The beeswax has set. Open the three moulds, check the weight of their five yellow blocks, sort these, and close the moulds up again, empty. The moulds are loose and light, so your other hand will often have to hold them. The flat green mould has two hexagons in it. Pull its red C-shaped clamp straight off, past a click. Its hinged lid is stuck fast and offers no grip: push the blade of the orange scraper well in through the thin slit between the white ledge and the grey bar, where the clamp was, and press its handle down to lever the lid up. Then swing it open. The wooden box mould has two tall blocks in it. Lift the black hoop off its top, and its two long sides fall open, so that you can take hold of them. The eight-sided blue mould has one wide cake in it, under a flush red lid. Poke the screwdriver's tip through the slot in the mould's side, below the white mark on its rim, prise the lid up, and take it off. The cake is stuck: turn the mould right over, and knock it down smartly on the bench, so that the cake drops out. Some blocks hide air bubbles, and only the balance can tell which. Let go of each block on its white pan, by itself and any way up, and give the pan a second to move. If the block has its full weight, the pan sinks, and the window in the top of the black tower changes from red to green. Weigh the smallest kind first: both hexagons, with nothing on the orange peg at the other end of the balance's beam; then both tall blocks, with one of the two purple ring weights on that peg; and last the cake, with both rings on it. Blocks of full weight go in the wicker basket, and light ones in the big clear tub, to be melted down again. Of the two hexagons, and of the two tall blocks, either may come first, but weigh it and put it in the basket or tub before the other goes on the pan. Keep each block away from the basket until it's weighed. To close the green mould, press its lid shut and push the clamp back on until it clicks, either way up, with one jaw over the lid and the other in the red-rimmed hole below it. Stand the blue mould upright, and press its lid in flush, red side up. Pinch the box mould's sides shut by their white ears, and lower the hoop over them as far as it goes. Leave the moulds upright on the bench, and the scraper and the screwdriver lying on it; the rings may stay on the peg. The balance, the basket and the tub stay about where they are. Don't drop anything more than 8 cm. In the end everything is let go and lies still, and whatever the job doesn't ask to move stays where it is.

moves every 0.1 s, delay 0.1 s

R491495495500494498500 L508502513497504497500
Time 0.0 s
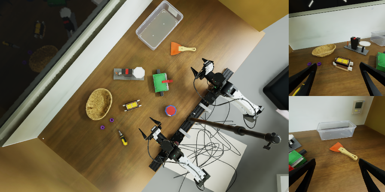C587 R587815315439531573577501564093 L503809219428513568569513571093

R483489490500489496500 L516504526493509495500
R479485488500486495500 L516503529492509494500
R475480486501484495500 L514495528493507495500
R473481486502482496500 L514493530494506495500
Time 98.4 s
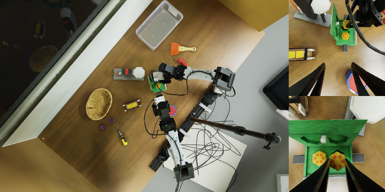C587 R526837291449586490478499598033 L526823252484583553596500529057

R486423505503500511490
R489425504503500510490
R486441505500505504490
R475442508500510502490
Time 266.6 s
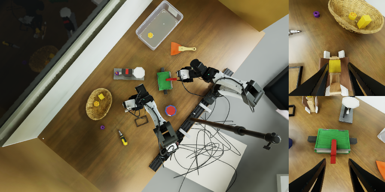C587 R559830295427568494484492598049 L477840247435574483468494595042

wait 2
L500505498499499498500
L499509497498498497500
L498512497498497497500
L497510499499497498500
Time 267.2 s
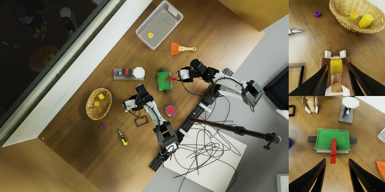C587 R559830295427568494484492598049 L477842246436574481467496594042

L496507502
L496505503501498499500
L496506502500499498500
L496508502
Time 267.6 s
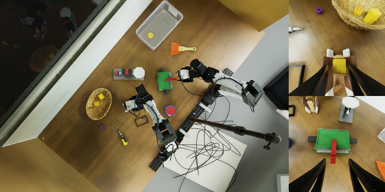C587 R559830295427568494484492598049 L478845245438575478466499594042

L496507503500499498500
L497505503
L496503505
L496499506
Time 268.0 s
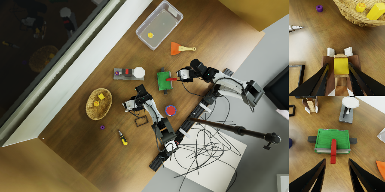C587 R559830295427568494484492598049 L478847244439575476466502594042

L496499505
L496499505
L495499505
L496500505
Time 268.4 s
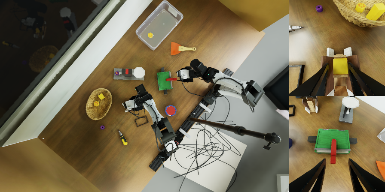C587 R559830295427568494484492598049 L478846245439575476466502594042

L498501502
hold
hold
hold
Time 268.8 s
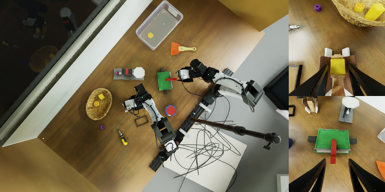C587 R559830295427568494484492598049 L477847245439576477465501594042

hold
L499500500500500500460
L500500500500500500460
L500500500500500500472
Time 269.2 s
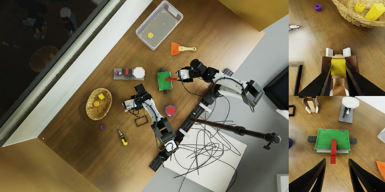C587 R559830295427568494484492598049 L477847245440576477465501594028

L500500500500500500472
L500500500500500500472
L499488502503500502490
L498476504507500504490
L497469505508500505490
L497463506509500506490
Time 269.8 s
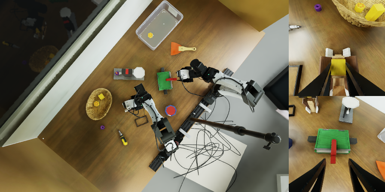C587 R559830295427568494484492598049 L477846245440576477465501594028

L498448504507500505490
L499434502505500503490
L504423514506506504490
L509420526507511505490
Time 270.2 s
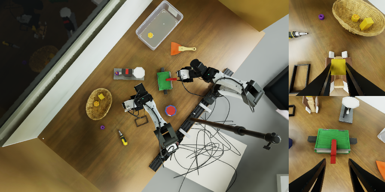C587 R559830295427568494484492598049 L477832246438576479465498594028

L513441535505517504490
L517461543503523503490
L514479531500519502490
L513491530497520501490
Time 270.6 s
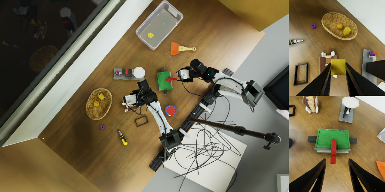C587 R559830295427568494484492598049 L479817256434575492479492597028

L513498535496522500490
L512500529496519500490
L515501531495521500490
L516500535496523500490
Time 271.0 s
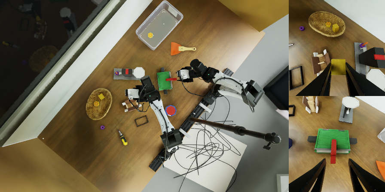C587 R559830295427568494484492598049 L482816265433574503496493600028

L519499542496526501490
L521499545495528501490
L521499545495529501490
L521498545495529501490
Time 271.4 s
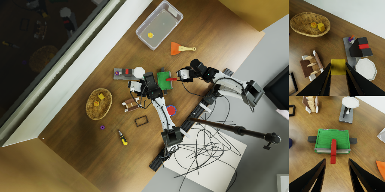C587 R559830295427568494484492598049 L486816277435574516518494598028

L521498545495530501490
L522497546496530501490
L523500545496530501490
L522502543496529501490
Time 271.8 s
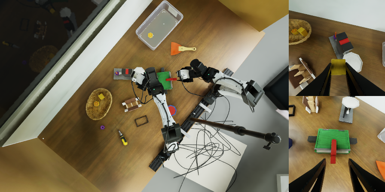C587 R559830295427568494484492598049 L489817290441575531543497590028

L519502533497523501490
L513508522498517501490
L509512514499511501490
L506515509498508501490
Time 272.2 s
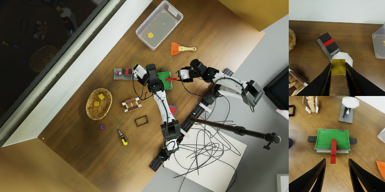C587 R559830295427568494484492598049 L492818298447575539558499581028

L505519504497507500490
L505521501497506499490
L505520499496505499490
L506520499496505499490
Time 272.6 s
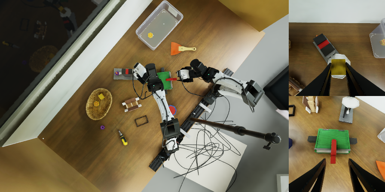C587 R559830295427568494484492598049 L492820301448574543562498578028

L504519499497504500490
L503519499497504500490
L503518498496504499490
L503515497496503499490
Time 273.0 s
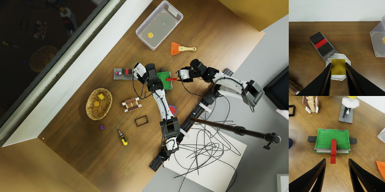C587 R559830295427568494484492598049 L492823302449574543564499577028

L503511497497503499490
L503509497498503500490
L503508497498502500490
L503508496498502500490
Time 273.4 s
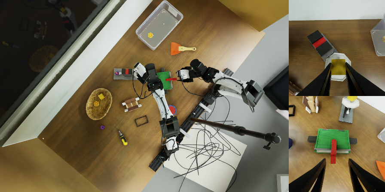C587 R559830295427568494484492598049 L492825302450575543564499577028

L502506497
L502503498
hold
hold
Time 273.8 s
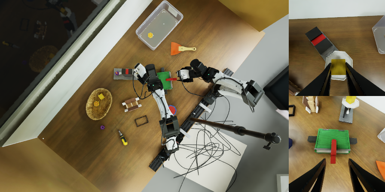C587 R559830295427568494484492598049 L493828301451576542565501576028

hold
L500498500
L500497500
L500497500
L500497500
L500497500
L500497500
L500497500
L500497500500500500526
L500497500500500500526
L500497500500500500520
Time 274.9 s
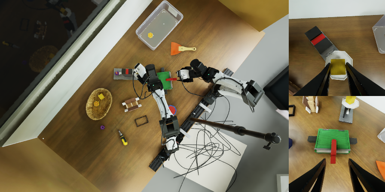C587 R559830295427568494484492598049 L493828301451576542566501575043

L500497500
L500497500
L500497501
L499483502504500501500
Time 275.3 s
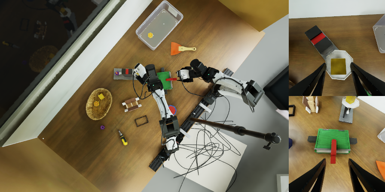C587 R559830295427568494484492598049 L493828301451577542566501575053

L499470502507500502500
L499471502506500502500
L499479502505500502500
L499492501
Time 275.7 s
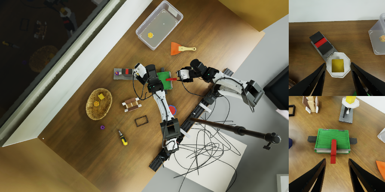C587 R559830295427568494484492598049 L493823301450574545566499575053

L499498501
hold
hold
R491493498499502499500 L493487494501498500500
R482487495498505497500 L486476486500495499500
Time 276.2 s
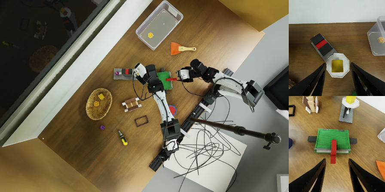C587 R559830295427568494484492598049 L493821302450573546566498575053

R475480496497507496500 L480465481501493499500
R479482502498509497500 L482462490504494500500
R473485507498513498500 L484471485505493500500
R467488509498516498500 L485485475502492498500
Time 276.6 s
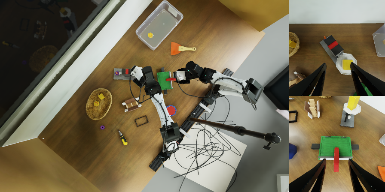C587 R552826291429570493486495599049 L488815295448575541562500579053

R459487510498519498500 L484497463499490496500
R469488512499517499500 L488504470498492496500
R471489513499518499500 L489507470498492496500
R469490513499519498500 L489507467498492496500
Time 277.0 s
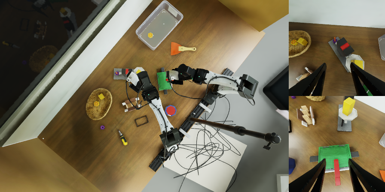C587 R541824291431573500497498600049 L483811286446576537555499583053

R463489511499520498500 L486506460497491495500
R472491510499517498500 L488503468498492496500
R473491511499518498500 L489502469499492496500
R469490511500519498500 L489505466499491496500
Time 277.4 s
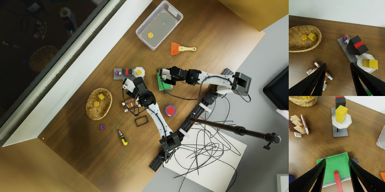C587 R531822292434575508512500599049 L478811274446578530548500588053

R462488511500520499500 L486506460498490495500
R471490510500517499500 L488504468498492496500
R471490511500518499500 L489504469499492496500
R467489511500518499500 L489506466498492496500
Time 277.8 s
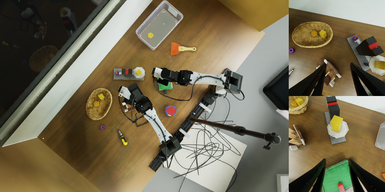C587 R520820294439577516526500597049 L473811263445580524540500592053

R460487510500519500500 L487508460497491495500
R471490509500516500500 L490507470498493496500
R470490509500517501500 L496518483499496497500
R469490509500517500500 L502527492500498497500
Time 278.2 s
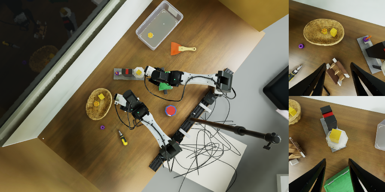C587 R509817295444580523539501592049 L468812252445582518532501595053

R466490508500517500500 L503533494
R472492508501516500500 L502530494
R481493508501512501500 L501521496
R486497510502511502500 L502514497
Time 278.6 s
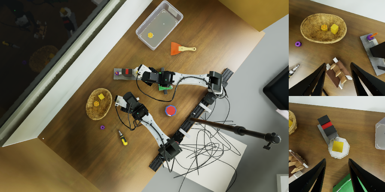C587 R500815295449581528550501587049 L468819251446582518531500595053

R488500511502510502500 L502510498
R489503512502509502500 L501510498
R490504511501508501500 L501509499
R491502511501508501500 L501509499
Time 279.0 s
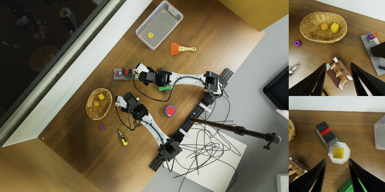C587 R496815297450580532557503582049 L468820250446582518531500595053

R491501511502508501500 L501508499
R492502512502508501500 L501507499
R493503512502507501500 L500506499
R495502511502506500500 L500506500
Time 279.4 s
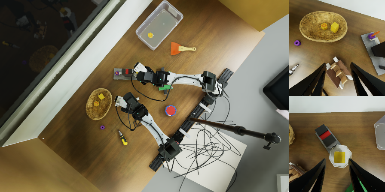C587 R493816298450580534561504579049 L469821250446583518531500595053

R497501509502505500500 L500505500
R498499508502504500500 L500503500
R498499507502503500500
R498499507502503500500
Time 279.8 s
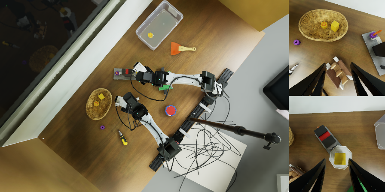C587 R492817299451580534562504578049 L469822250447583517531500595053

R499500507502503500500
R500501506502503500500
R500501505
R500500504
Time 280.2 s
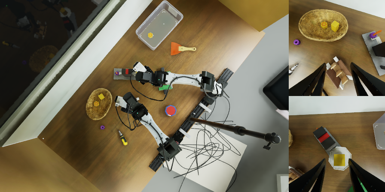C587 R492816300452580536563503577049 L469822250447583517531500595053

R500500502
hold
hold
R500507503500500498500
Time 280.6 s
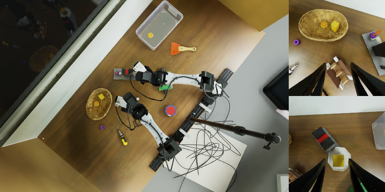C587 R492817300452579537564503577049 L469822250447583517531500595053

R501512505499500497500
R501516506499500496500
R502513504499500497500
R501511500
R501509498499499498500
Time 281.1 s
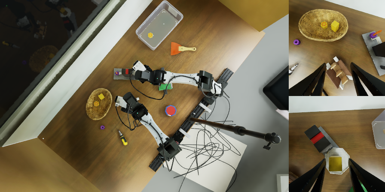C587 R492820302455581538565501576049 L469822250447583517531500595053

R501512498499499497500
R501514498499499497500
R501514498499499497500
R501511498499499497500
